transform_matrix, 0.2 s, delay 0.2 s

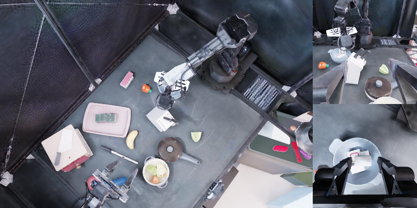R 131 -247 103, 11 -32 -94, -93 -37 2, 47. L 7 173 281, 2 -100 -1, -100 -2 9, 59. Camera -121 151 1301, 19 -21 -96, -75 -66 -1
right matrix: 0.356 -0.928 0.107 0.131 -0.871 -0.371 -0.322 -0.247 0.339 0.021 -0.941 0.103; gripper: 0.047
left matrix: 0.088 -0.996 0.022 0.007 -0.004 -0.022 -1.000 0.173 0.996 0.088 -0.006 0.281; gripper: 0.059

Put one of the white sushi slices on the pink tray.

right matrix: 0.347 -0.932 0.102 0.131 -0.871 -0.361 -0.334 -0.247 0.348 0.027 -0.937 0.098; gripper: 0.046
left matrix: 0.088 -0.996 0.023 0.007 -0.002 -0.023 -1.000 0.173 0.996 0.088 -0.004 0.281
